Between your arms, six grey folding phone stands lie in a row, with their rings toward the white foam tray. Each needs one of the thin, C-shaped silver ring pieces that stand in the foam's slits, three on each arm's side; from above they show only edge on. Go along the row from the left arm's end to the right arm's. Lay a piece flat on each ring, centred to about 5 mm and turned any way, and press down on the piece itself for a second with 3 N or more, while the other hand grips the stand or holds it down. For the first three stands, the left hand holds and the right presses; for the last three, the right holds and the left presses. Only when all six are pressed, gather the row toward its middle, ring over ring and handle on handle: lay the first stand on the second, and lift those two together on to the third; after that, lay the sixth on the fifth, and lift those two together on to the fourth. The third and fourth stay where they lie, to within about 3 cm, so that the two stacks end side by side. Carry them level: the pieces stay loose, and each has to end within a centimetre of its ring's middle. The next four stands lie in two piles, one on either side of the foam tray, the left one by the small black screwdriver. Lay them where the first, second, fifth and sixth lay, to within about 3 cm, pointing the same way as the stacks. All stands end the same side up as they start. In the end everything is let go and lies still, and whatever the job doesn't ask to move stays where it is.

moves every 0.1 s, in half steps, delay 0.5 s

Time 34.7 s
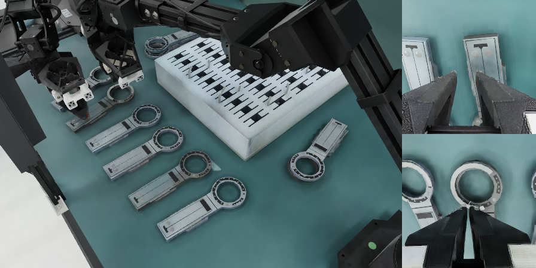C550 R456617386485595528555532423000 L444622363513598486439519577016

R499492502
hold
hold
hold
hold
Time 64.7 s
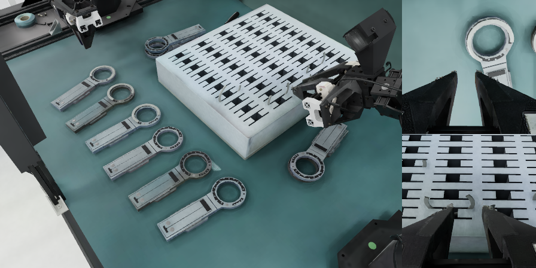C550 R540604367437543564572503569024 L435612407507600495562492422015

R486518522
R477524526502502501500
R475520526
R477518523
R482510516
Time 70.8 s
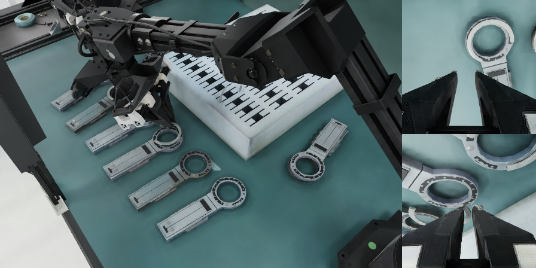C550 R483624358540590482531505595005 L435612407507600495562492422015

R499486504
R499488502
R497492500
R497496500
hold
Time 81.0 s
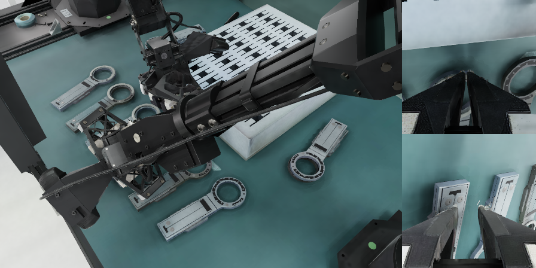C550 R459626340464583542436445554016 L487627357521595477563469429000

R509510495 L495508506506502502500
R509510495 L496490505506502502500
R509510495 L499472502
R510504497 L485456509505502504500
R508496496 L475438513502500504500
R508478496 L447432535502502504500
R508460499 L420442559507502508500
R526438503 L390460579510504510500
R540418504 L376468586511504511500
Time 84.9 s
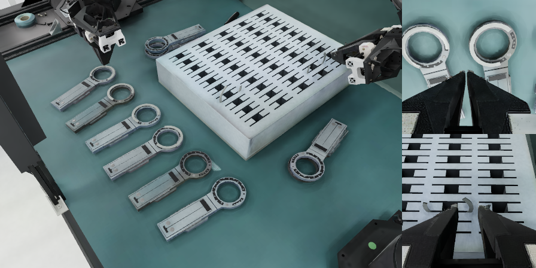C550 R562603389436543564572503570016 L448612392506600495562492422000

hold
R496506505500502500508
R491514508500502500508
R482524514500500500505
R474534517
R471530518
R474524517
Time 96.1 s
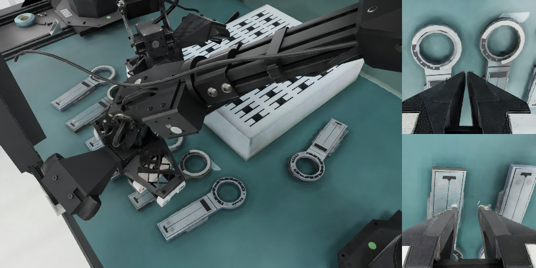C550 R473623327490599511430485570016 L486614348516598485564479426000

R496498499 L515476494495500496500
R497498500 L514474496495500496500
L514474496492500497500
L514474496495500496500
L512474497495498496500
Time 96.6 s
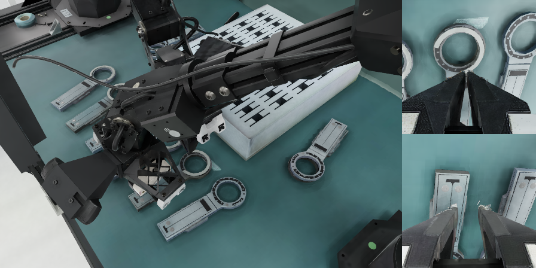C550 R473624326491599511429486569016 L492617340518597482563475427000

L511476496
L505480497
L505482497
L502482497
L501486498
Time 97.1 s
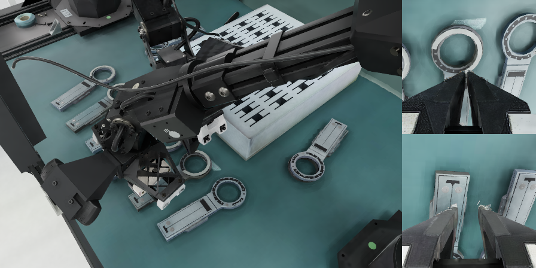C550 R472624326491599511429486569016 L493617339518597482563474427000

L501490498
L501494498
hold
hold
hold
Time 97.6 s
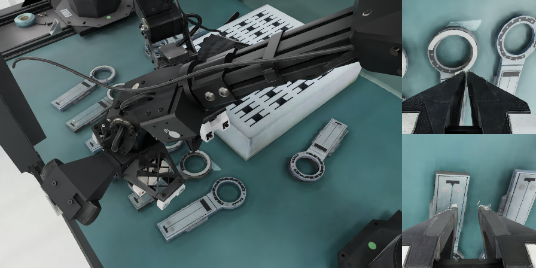C550 R472624326491599511429486569016 L494616339519596481563473427000

hold
R498502499 L506510505
R498508496 L511520509
R499516494 L521540519
R500524490 L525562530
R503526492 L522566530
R509526492 L513566523
R511520493 L499564517505502504500
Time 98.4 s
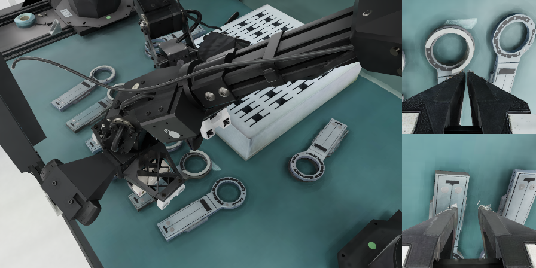C550 R472624326490599511429486569016 L495614339520596480563472428000

R512514494 L490564515506502505500
R512512494 L488564516508502506500
R512510494 L488560516508502506500
R511510493 L489554517509502505500
R511510493 L489548517508502503500
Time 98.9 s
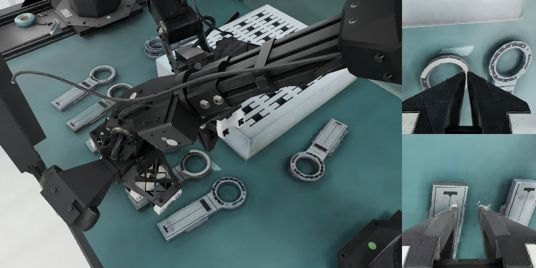C550 R471626325489599511428484568016 L500620341522595477563468429000

R508508496 L490546515508502503500
R509508495 L492540514508502503500
R508508496 L492540514508502506500
R508508496 L490540513508502506500
R508508496 L493530512505500504500
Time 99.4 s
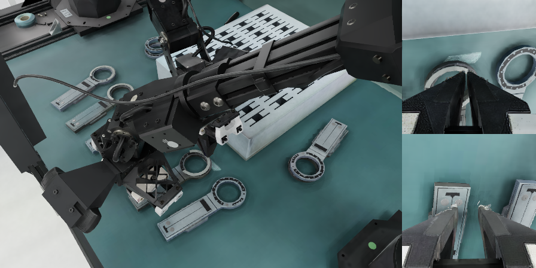C550 R471627325489599511429484568016 L500624342521595477563469429000

R508508496 L495522509
R508508496 L495518509
R508508496 L497516508
R509508495 L497516508
R508508496 L497514508
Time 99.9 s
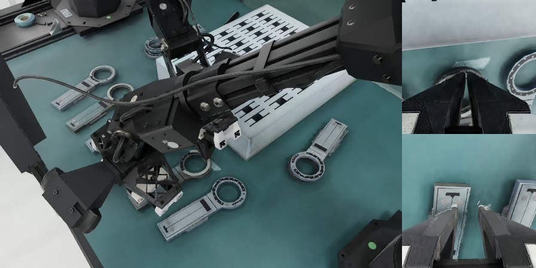C550 R471627325489599511429484568016 L499627343520595478563470428000

R508508496 L497516508
R508508496 L497518508
R507508495 L497518508
R507508495 L497518508
R508508496 L495518509
R508508496 L495518509
R508508496 L495516506
R508508496 L497518508
R507508495 L495518506
R508508496 L495516509
R508508496 L495518509
R508508496 L497516508
R508508496 L498510506
R508508496 L498506506
R508506496 L500488503
R508506496 L500474503
R507494495 L490454510505500504500
R507484498 L482436514
R504466498 L456430537502500504500
R500448500 L429440561505500507500
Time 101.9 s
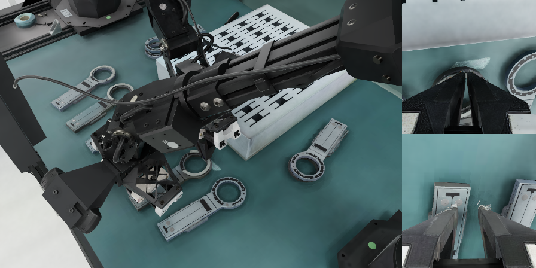C550 R471627325489599512429484568016 L499627343520595478563470428000

R496440505501504508500 L405458583510500510500
R497440510502508514500 L388468590510502510500
R514448524502524527500 L382476595510504510500
R532454538502540537500 L382480598508506509500
R551456555502556550500 L384484599508506506500
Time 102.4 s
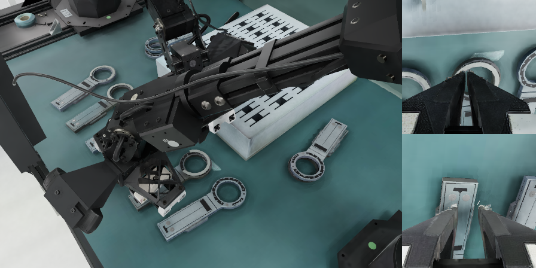C550 R473626324493599510429488569016 L495620350517597484565477427000

R563452565501564560500 L384486602506506505500
R568452566501566564500 L397490589503508505500
R568452566499568566500 L408494578503508505500
R566454565498566567500 L437498555502504504500
R567454563498564567500 L457500535
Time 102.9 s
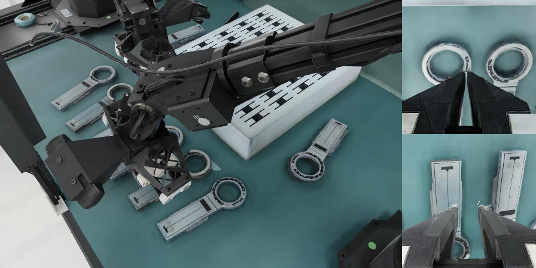C550 R475616327478597513443476579016 L473615372510599493565488425000

R571466566497564566500 L476504517
R572476567493564563500 L485504506
R574494568490562561500 L489504501
R578508566488558557500 L489506501
R570516560490548548500 L490504500
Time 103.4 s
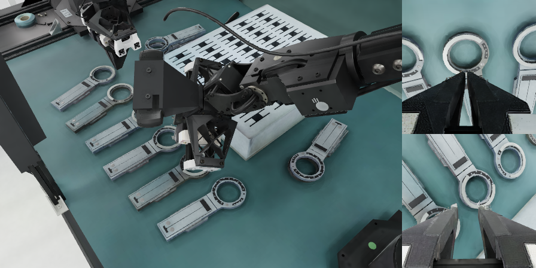C550 R487605341445577532504464593016 L455612389507600494562491422000

R562522551491542541500 L493504499
R544520535492528527500 L494504501
R531516522495518516500
R519512512497510508500 L499504502
R512510504498506503500
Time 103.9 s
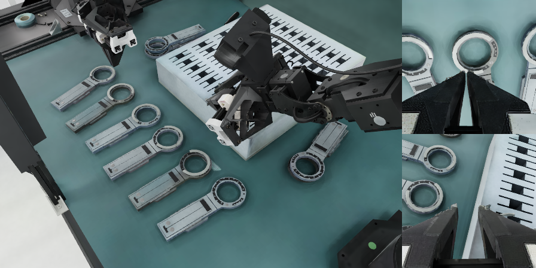C550 R502600356434550556559488580016 L453612390507600494562491422000

R508510503
R509510502 L500504503
R509510502
R508510503
R508506503
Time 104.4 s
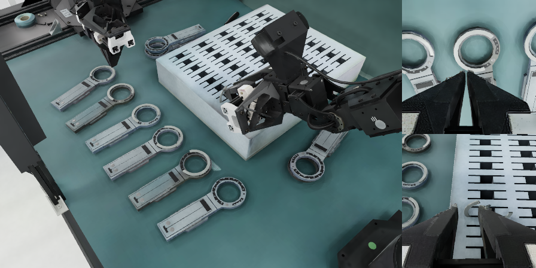C550 R509601362436541565572502570016 L453612390506600494562491422000

R504504501
R503504500
hold
hold
hold
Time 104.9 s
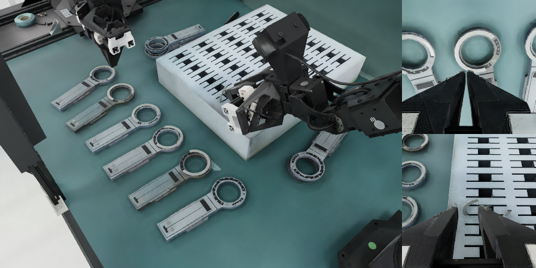C550 R509602363437542565572503569016 L452612390506600494562492422000

hold
R495508503500502500508
R488516506500502500508
R477524513500502500505
R466528514
R465520518
R470512519
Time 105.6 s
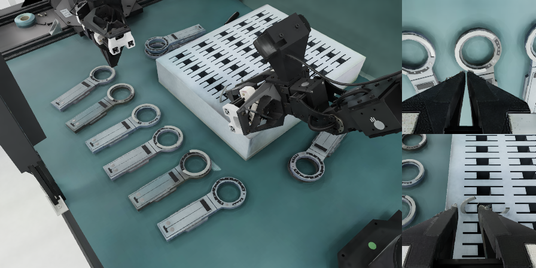C550 R510603363437542565573503568018 L452612390506600495562492422000

R478504516
R480496510504496501500
R484492508
R485490503
R488492503
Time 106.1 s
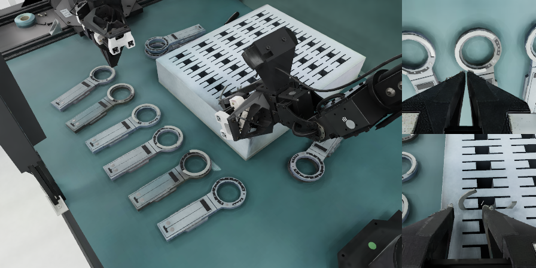C550 R508610365439544566575504566024 L452612390506600495562492422000

R486490502
R488490503
R489492501
R492496501
R496498499
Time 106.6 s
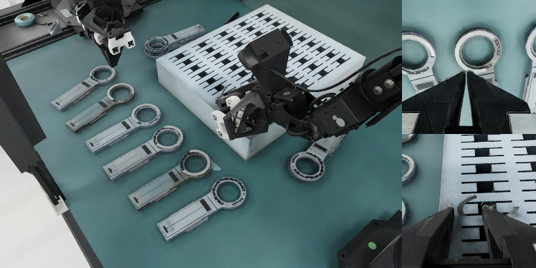C550 R507611367439543567575504566024 L452612390506600495562492422000

hold
hold
hold
hold
R500498500500502500476
R500500500501500498476
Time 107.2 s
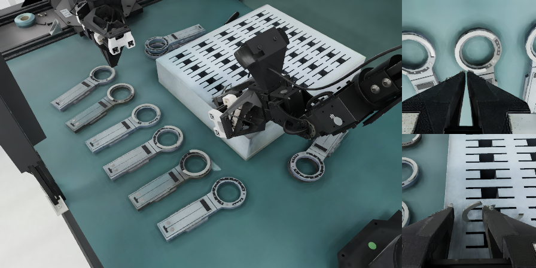C550 R505610367438543566574503567024 L452612390506600495562492422000

R500500500500500500489
R502498501500500500495
R502498501500500500495
R502498501500502500495
hold
hold
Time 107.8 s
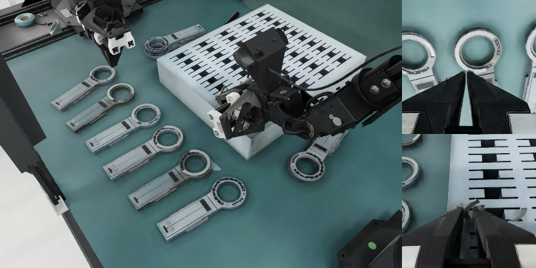C550 R505610367438543566574503567006 L452612390506600495562492422000

hold
hold
R500488500
R499478502
R499464502
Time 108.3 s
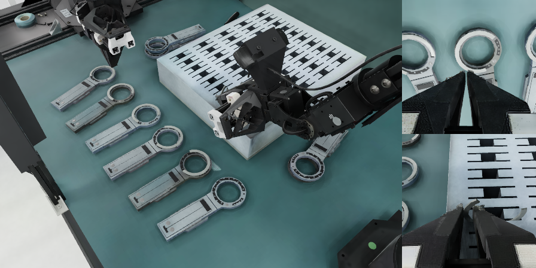C550 R505610367439543566575503567006 L452612390506600495562492422000

R499454502
R498454499
R497456500
R498472493497498498495
R498482486495498496495
R495496461483494489495
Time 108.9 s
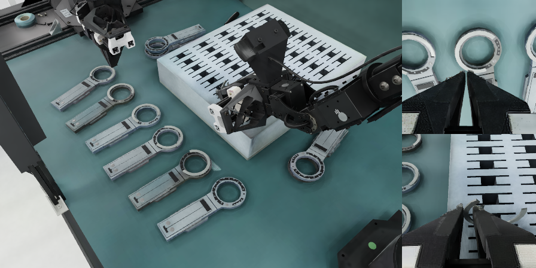C550 R505606367439543567575503567006 L452612390506600495562492422000

R494504439472490483495
R491508414461486472495
R492512400456484465495
R491516391451482456495
R496518392449480452495
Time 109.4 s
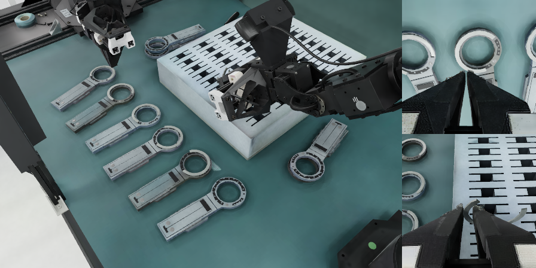C550 R505599365439546565574503567006 L452612390506600495562492422000

R497528404443482443495
R500538413437486435495
R502556423432488421495
R504564430430490414495
R504558442437492418495
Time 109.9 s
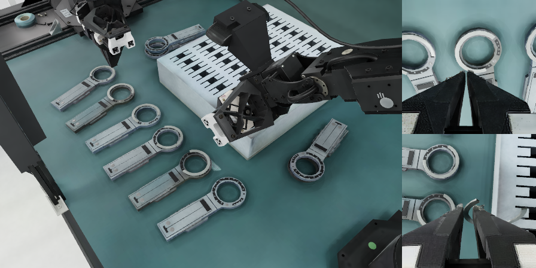C550 R504603345449577539567507574006 L452612390506600495562492422000

R502550448444492426495
R503532464462494448495
R502520478476498466495
R501510488488500483495
R502504494493502492495
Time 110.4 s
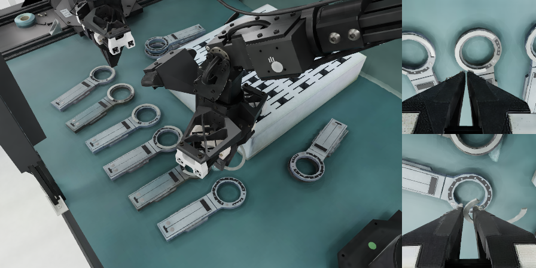C550 R505614327498600492564508577006 L452612390506600495562492422000

hold
hold
hold
hold
hold
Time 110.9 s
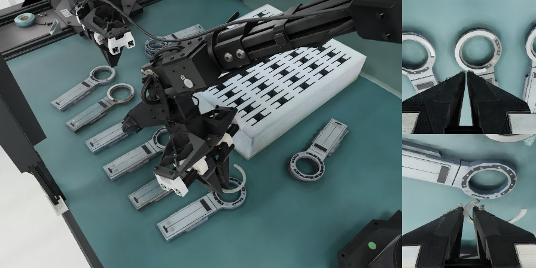C550 R505621320528591471563505577006 L452612390506600495562492422000

hold
hold
hold
R500508500
R498516499
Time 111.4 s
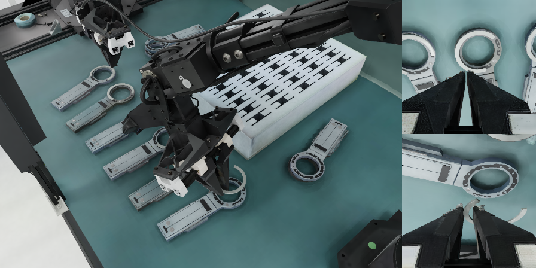C550 R506621320529591470564505577006 L452612390506600495562492422000

R497526500
R498532499
R502530497
R504524495
R507516495
R509510492
R509506492
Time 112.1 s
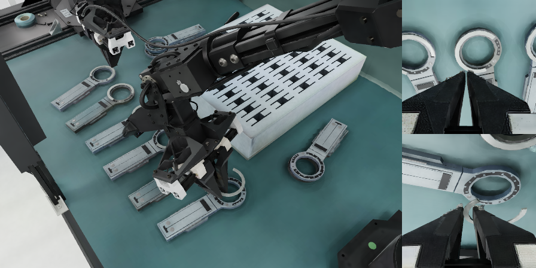C550 R505623320529591470564505577006 L452612390506600495562492422000

R508506493
R509506492
R509506492
R507502495
R504502498
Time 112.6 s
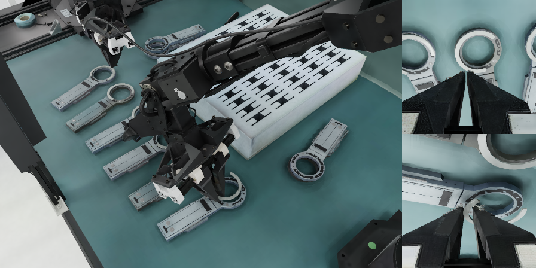C550 R504627321528591470564505577006 L452612390506600495562492422000

hold
hold
hold
hold
R502500501501498498514
R500500500501500498511
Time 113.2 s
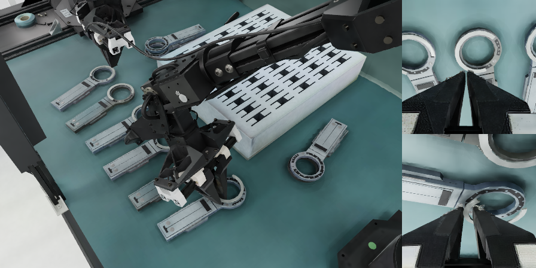C550 R505627320529591469564505577006 L452612390506600495562492422000

R500500500500500500508
hold
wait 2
R500494500
R502492501
R497480500500494503500 L511500486
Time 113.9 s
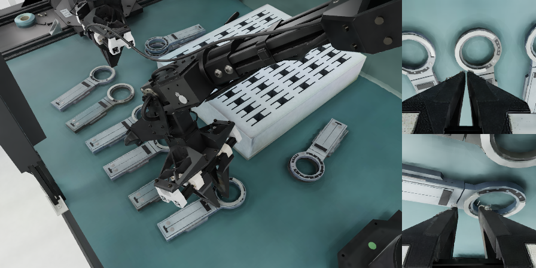C550 R505627320529591470564505577017 L452612390506600495562492422000

R493468499501486506500 L524498473
R478464496502464517500 L551496441497498498500
R465464490503446525500 L575494417495494496500
R452474483503426535500 L597492396493492492500
R449484480504412541500 L606490385490494490500
R448488479505406542500 L609490380489496489500
R445488480507406543500 L614488378486496489500
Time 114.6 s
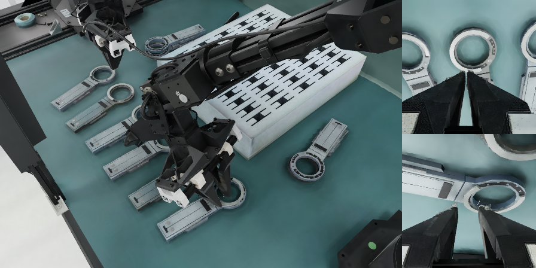C550 R506625319531590470559506580017 L454613388506600495562492422000

R449494480504414541500 L614486378484498488500
R454498481503420538500 L614484378483498486500
R464504487502442530500 L614482378480498484500
R470506489503460522500 L612480380478500483500
R482506494502480514500 L605482389478500483500
